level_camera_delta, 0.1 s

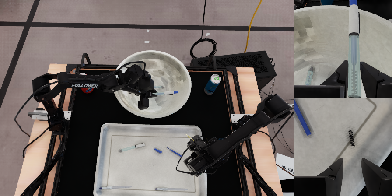R 237 980 173, -10 98 20, 81 -4 58, 22. L 41 875 434, 80 59 3, 0 5 -100, 13. Camera 1024, 0 90 43, 100 0 0

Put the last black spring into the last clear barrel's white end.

R500500500500500500501 L479589569496501521487
